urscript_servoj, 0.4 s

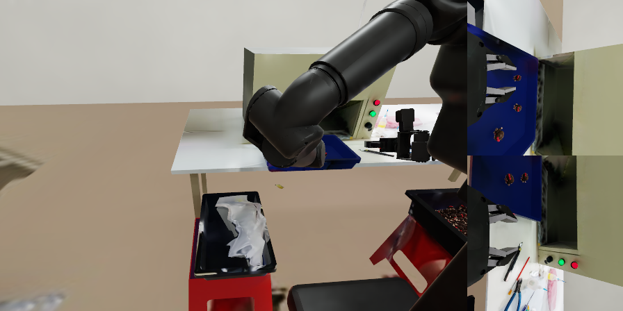R joints 24 -13 34 -118 -9 17 -38, 342 -62 86, 91 2 -42, 2 -100 1, 58. L joints 30 56 -24 -117 44 -10 37, 354 291 86, 91 2 -42, 3 -100 1, 40. Camera -414 577 495, 86 -6 -51, -7 -100 0
servoj([0.4199, -0.2307, 0.6018, -2.0567, -0.1575, 0.2992, -0.6554]) # right
rq_move(117) # right
servoj([0.5194, 0.9775, -0.4121, -2.0424, 0.7600, -0.1802, 0.6525]) # left
rq_move(159) # left

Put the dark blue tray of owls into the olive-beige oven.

servoj([0.3723, -0.1889, 0.7011, -1.9322, -0.1304, 0.1951, -0.7480]) # right
rq_move(140) # right
servoj([0.6297, 1.0067, -0.3160, -1.9498, 0.7817, -0.3062, 0.5466]) # left
rq_move(154) # left
